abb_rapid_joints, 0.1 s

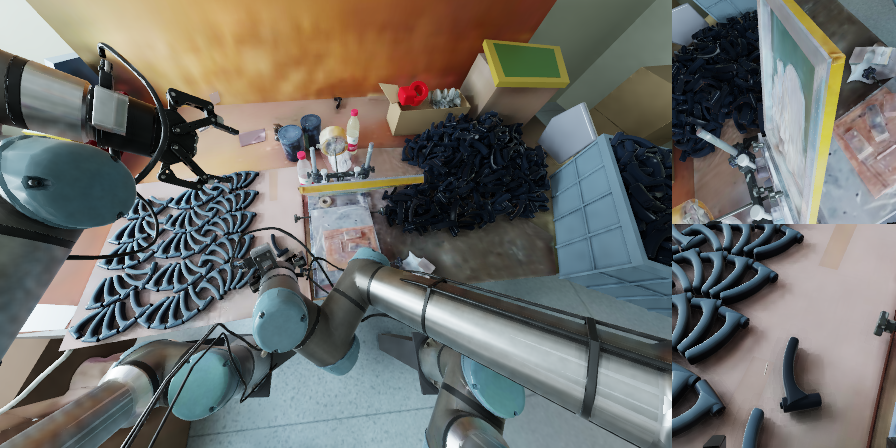R joints 146 -85 125 -163 -105 -158, 266 194 193, 51 28 -81, 48 -88 0, 87. L joints 84 -113 108 -112 -130 -79, 398 226 470, 28 -67 -68, -81 22 -55, 87. Camera 106 29 741, 46 -1 -89, -1 -100 0
T_ROB_R: MoveAbsJ [145.5,-85.1,124.9,-162.7,-105.2,-157.8], vmax, fine, tool0;
T_ROB_R: g_MoveTo 87.2;
T_ROB_L: MoveAbsJ [84.0,-113.4,108.4,-112.0,-129.7,-79.5], vmax, fine, tool0;
T_ROB_L: g_MoveTo 86.8;

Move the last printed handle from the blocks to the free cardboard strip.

T_ROB_R: MoveAbsJ [145.6,-85.2,125.0,-162.7,-105.2,-157.7], vmax, fine, tool0;
T_ROB_R: g_MoveTo 87.6;
T_ROB_L: g_MoveTo 87.1;
